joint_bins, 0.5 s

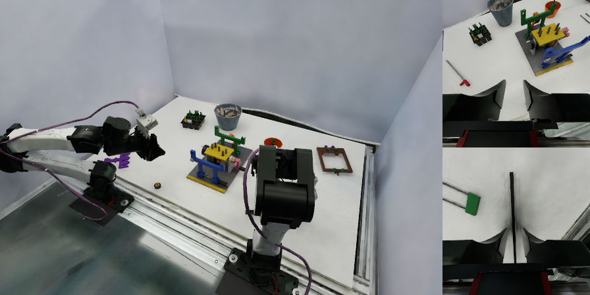R joints 19 79 38 -45 30 85, 212 -288 19, 21 -45 -87, -92 -39 -2, 35. L joints -59 23 21 -24 -38 -10, 190 187 145, 89 -28 -36, -34 -93 -11, 44. Camera -290 -340 692, 68 37 -63, 47 -88 -1

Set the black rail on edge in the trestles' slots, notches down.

127 126 127 128 127 131 0 128 128 128 128 128 128 128
